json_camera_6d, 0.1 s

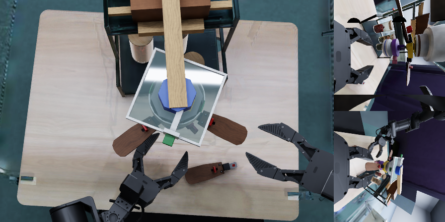R 190 66 875, -76 -37 54, 43 -90 -3, 56. L 13 86 1071, 52 -71 48, 83 55 -9, 80. Camera 1206, 0 -20 -98
{"right": {"position": [0.190, 0.066, 0.875], "rotation": [-0.497, -0.207, -0.843, 0.426, -0.904, -0.029], "gripper": 0.056}, "left": {"position": [0.013, 0.086, 1.071], "rotation": [0.196, -0.447, -0.873, 0.832, 0.547, -0.094], "gripper": 0.080}}

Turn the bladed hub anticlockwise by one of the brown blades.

{"right": {"position": [0.201, 0.071, 0.868], "rotation": [-0.500, -0.207, -0.841, 0.425, -0.905, -0.029], "gripper": 0.056}, "left": {"position": [0.013, 0.086, 1.071], "rotation": [0.196, -0.447, -0.873, 0.832, 0.547, -0.094], "gripper": 0.080}}
